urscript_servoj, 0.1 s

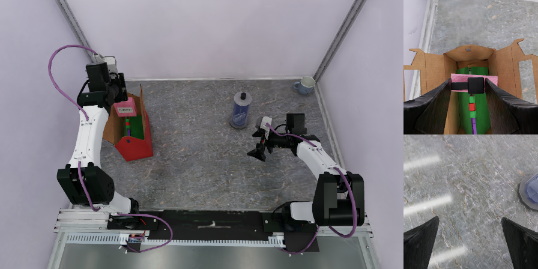R joints 0 78 43 -21 -58 -51, 283 -171 126, 28 86 -43, 95 -32 -1, 86. L joints 6 88 89 -37 -5 1, 429 361 277, 79 17 -58, 16 -99 -7, 44. Camera -153 -5 970, 50 4 -87, 2 -100 -4
servoj([-0.0003, 1.3536, 0.7492, -0.3719, -1.0197, -0.8932]) # right
rq_move(0) # right
servoj([0.0995, 1.5350, 1.5576, -0.6447, -0.0850, 0.0147]) # left
rq_move(125) # left

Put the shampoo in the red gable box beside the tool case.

servoj([0.0994, 1.5040, 1.4880, -0.5214, -0.1075, -0.0627]) # left
rq_move(200) # left
